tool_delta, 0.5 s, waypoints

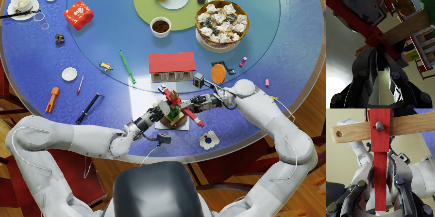R 67 944 365, -98 6 -20, 9 99 -11, 19. L 3 951 381, 75 0 66, -35 85 40, 10. Camera 1139, -1 93 36, 100 1 0

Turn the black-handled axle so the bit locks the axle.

R500500500500500500515 L500500500500500524490
